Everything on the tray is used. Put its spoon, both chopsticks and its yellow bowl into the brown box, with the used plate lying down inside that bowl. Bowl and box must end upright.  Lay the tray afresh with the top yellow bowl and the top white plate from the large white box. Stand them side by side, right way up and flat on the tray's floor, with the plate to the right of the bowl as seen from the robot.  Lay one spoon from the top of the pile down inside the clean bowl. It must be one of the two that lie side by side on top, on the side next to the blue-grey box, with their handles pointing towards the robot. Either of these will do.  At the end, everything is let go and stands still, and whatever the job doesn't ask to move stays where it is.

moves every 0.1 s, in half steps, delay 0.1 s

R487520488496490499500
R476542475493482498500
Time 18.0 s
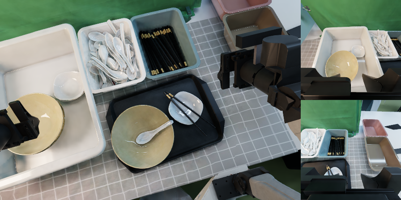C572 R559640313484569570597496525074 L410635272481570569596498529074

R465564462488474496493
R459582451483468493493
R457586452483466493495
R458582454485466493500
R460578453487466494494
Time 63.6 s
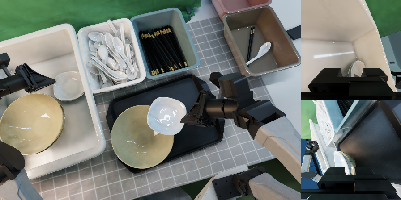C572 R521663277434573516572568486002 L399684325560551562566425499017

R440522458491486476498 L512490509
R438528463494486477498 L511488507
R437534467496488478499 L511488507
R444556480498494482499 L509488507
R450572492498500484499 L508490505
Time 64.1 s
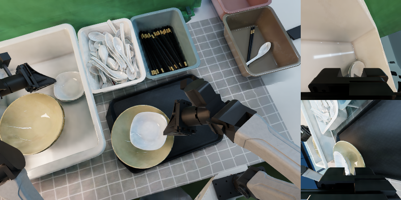C572 R508664268439579504579561495002 L400684326560551562566425498017

R460580508502504489498 L508490505
R467582514504506494499 L508488505
R479576512505506496498 L506490504
R490572508503506497498 L503490503
R494554506503506497498 L503490501
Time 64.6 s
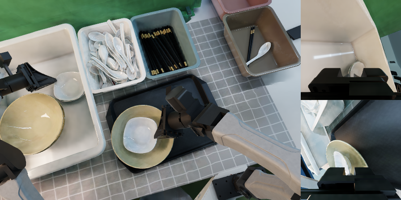C572 R501677267443582502582557495002 L400684326560551562566425497017

R498538505503504497498 L503490501
R497528503503504497517 L503490501
R500526500502502495516 L502492499
R502528499502502493515 L500492500
R505530496500502494500 L500492500
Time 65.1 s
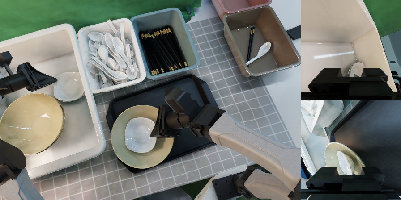C572 R501678268442581504581558495020 L401684326559551562567426498017

R505526496500502494500 L499492498
R503520497 L499492498
R502510499 L499492498
L499492498
L499494498
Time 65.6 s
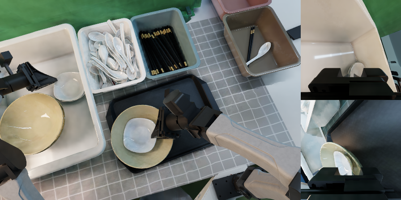C572 R501681268444583504582556495018 L401684326559552562567426498017

L497496499
hold
R512484498
R522470496
R534456494
R540440494
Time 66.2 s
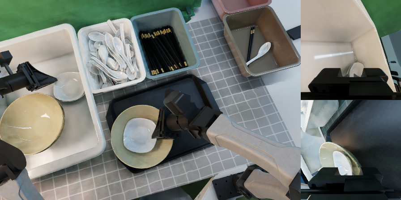C572 R502681267445583504583555494018 L401683326559552562567426498017

R547430496
R550430492503498501500
R537444491
R539454490508500504508
R540466492513504506508
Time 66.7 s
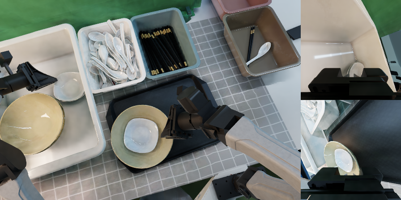C572 R510672267445583507583556493022 L401683326559552562567426498017

R544472493515508505505
R542482493514508503500
R535490498511508500505
R530494502511506500505
R529494502511506500500
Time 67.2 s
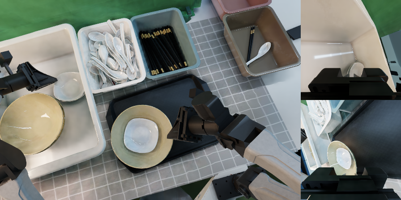C572 R515669266442580516580559494030 L401683326559552562567426498017

R528492501511506500500
R525490504513506502500
R525490504513506502500
R520492503509506501500
R513492506506504500500
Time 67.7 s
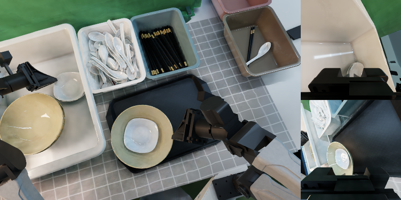C572 R520668266443579523580560494032 L401683326560551562567425497017

R508494505
R508494504
R507494502
R507494502
R505494502
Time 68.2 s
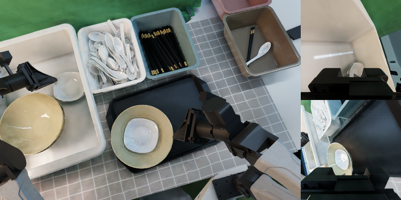C572 R520668266443579524580560494032 L401683326560551562567425497017

R504496501
hold
hold
hold
hold
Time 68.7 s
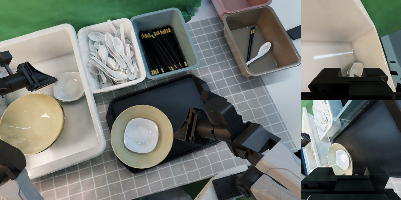C572 R521667267443578525580560494032 L401683326560551562567425497017

hold
hold
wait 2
R491514505 L505502502500502500500
R484532510 L512506504
R478542510 L517508505500504500500
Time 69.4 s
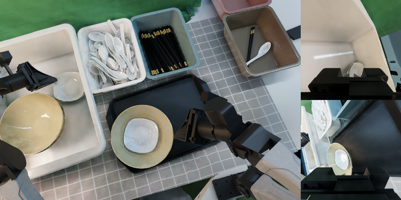C572 R521668267443578525580560494032 L401683326560551562567425497017

R473548508 L519510506
R469542507 L518510504
R463532509 L518510504
R462530512504502505500 L518508502
R463532509502502506500 L517508500
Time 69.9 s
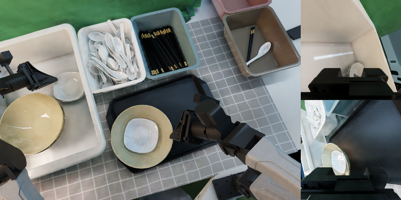C572 R518676267445580524581558494032 L401684327560551562567426496017

R465532508 L513508502497504499492
R469530507 L509508501497504499492
R474520505 L509506501497504497488
R481510505 L509506501497504497494
R486506503 L509510501494502496500
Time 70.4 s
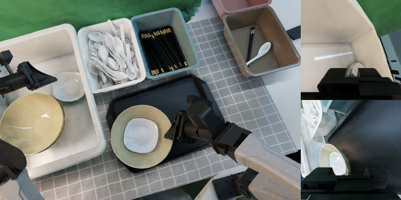C572 R514680268444579524581559495032 L401683327560551562568427495004

R489506500 L508516499494502496500
R491508499 L508516499494502496500
R490510497499500503468 L508518499494502496497
R492510496498500501468 L508518499494502496497
R497506497498500501483 L508520499494500496497
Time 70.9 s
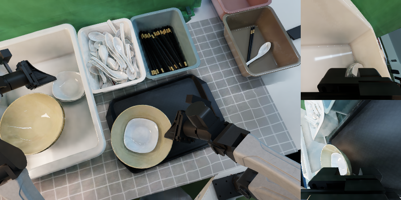C572 R513682268444579525581559494003 L401682327560551562568427494003

R494494502 L508518497494500496497
R492490503 L508514497
R492490503 L508510497
R492490503 L505484496499500498497
R492490503 L503458497502500499497
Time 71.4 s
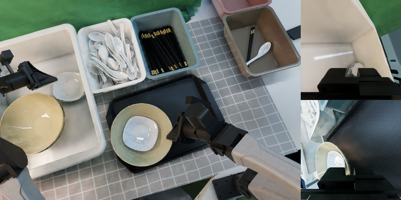C572 R513683268444579524581558494002 L401684327560551561567426495003

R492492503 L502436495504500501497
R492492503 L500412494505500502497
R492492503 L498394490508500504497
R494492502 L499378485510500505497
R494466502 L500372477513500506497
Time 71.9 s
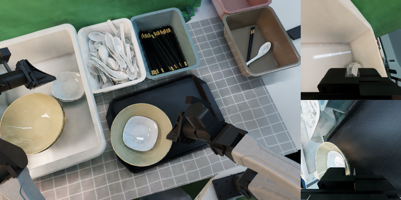C572 R513682268444579524581559493002 L402678326561552560566425497003

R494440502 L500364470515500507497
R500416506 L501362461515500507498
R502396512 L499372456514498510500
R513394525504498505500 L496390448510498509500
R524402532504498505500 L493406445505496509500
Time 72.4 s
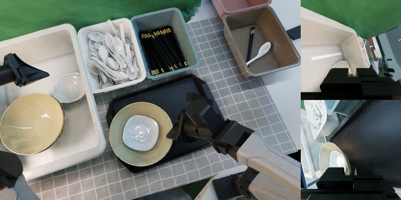C572 R513672270445580525581558493004 L406658321563548561565425493000

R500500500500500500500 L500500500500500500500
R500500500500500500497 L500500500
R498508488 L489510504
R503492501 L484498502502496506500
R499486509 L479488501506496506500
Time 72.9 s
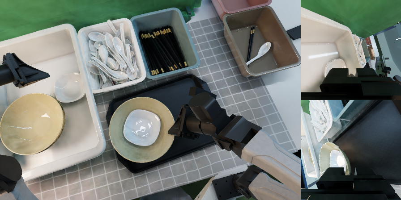C572 R514670271446580525581558493004 L409656319565548559563423493000

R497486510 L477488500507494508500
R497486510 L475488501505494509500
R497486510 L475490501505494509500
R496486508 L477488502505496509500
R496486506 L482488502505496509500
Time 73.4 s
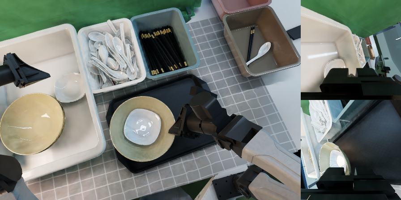C572 R514670272446580526581558492004 L409656319566547559562422493000

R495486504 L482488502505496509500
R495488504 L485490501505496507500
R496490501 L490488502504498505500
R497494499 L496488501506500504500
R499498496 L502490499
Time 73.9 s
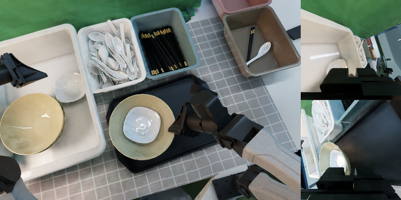C572 R514669272445579526580559492004 L407656319563548560565424493000

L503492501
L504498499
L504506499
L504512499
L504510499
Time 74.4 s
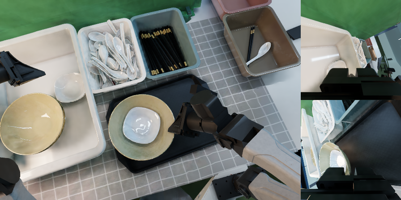C572 R514668272444579526580559493004 L407653319562548562566426491000

L504510499
L504508499
L502508499
L502504499
hold
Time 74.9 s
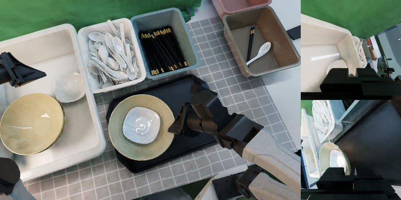C572 R514668272444579526580559493004 L407654319563548561566425492000

hold
R521494516500508500497 L494508489497498499514
R542488534500518500497 L487514477498496501507
R560482548500526500497 L485516465498494501509
R569480556501530497497 L476506462502492506500
R568478552501528497497 L469492467507490508512
